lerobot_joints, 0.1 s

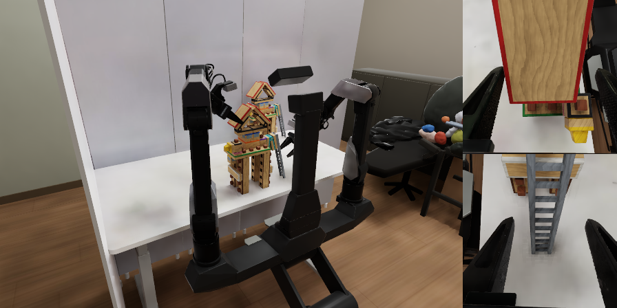R joints 13 90 -36 7 52 -60, 218 -147 123, 8 84 -54, 100 -8 3, 60. L joints -26 102 -112 73 -46 58, 238 88 298, -7 -79 -60, -100 9 0, 83. Camera -638 602 613, 79 -45 -41, -49 -87 0
{"right_j1.pos": 13.0, "right_j2.pos": 89.6, "right_j3.pos": -36.1, "right_j4.pos": 6.6, "right_j5.pos": 52.0, "right_j6.pos": -59.8, "right_grip.pos": 62, "left_j1.pos": -25.8, "left_j2.pos": 101.8, "left_j3.pos": -112.1, "left_j4.pos": 72.7, "left_j5.pos": -46.4, "left_j6.pos": 58.3, "left_grip.pos": 84}

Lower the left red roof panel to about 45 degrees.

{"right_j1.pos": 14.8, "right_j2.pos": 92.8, "right_j3.pos": -34.5, "right_j4.pos": 4.5, "right_j5.pos": 49.9, "right_j6.pos": -60.0, "right_grip.pos": 61, "left_j1.pos": -21.6, "left_j2.pos": 100.2, "left_j3.pos": -111.7, "left_j4.pos": 75.4, "left_j5.pos": -47.3, "left_j6.pos": 60.6, "left_grip.pos": 62}
